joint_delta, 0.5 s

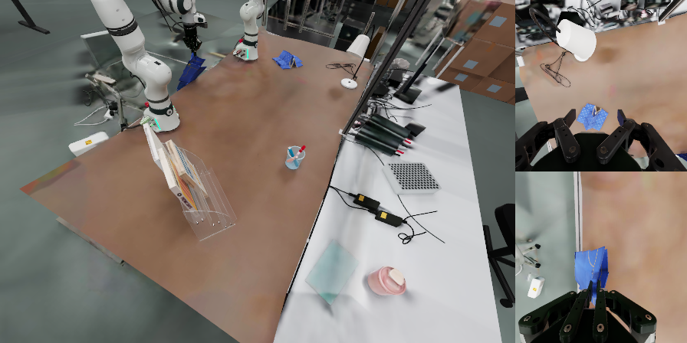R joints 85 -12 16 -139 5 125 7, -94 -89 231, 2 -4 -100, 100 3 1, 12. L joints -2 8 -1 -79 3 87 9, 594 518 485, 1 5 -100, -21 -98 -5, 85. Camera 857 -1154 869, -20 55 -81, 89 45 9

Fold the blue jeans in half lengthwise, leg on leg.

R457454438390507583415488
